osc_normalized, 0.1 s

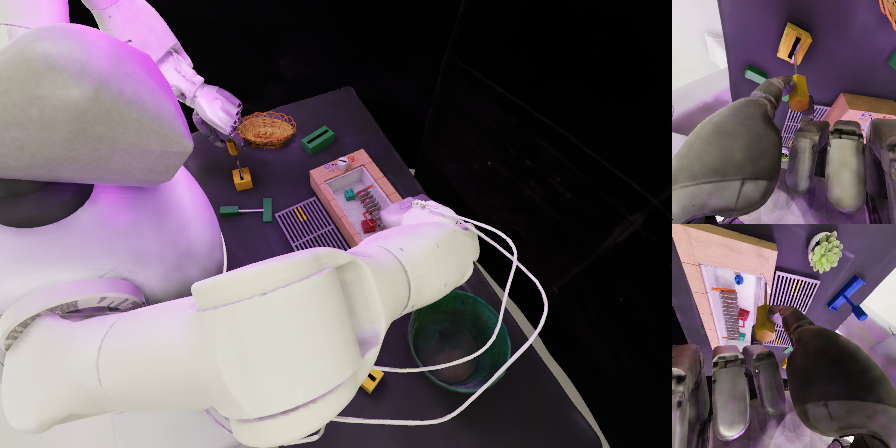R 479 -160 225, 11 -2 -99, -48 -88 -4, 19, tips -46 -82 197, -43 -108 195, -26 -77 97, -6 -79 92, 12 -86 83. L 288 312 156, 10 7 -99, 83 -56 4, 18, tips -44 83 193, -43 112 194, -27 81 94, -5 83 90, 13 89 80. Camera 208 -429 891, 24 47 -85, 89 -46 0

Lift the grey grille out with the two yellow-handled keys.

[0.000, 0.000, 0.000, 0.000, 0.000, 0.000, 1.00, 0.000, 0.000, 0.000, 0.000, 0.000, 0.000, 0.000, 0.000, 0.000, 0.000, 0.000, 0.000, 0.000, 0.000, 0.000, -0.009, 0.006, -0.018, 0.006, 0.011, -0.039, 1.00, 0.000, 0.000, 0.000, 0.000, 0.000, 0.000, 0.000, 0.000, 0.000, 0.000, 0.000, 0.000, 0.000, 0.000, 0.000]
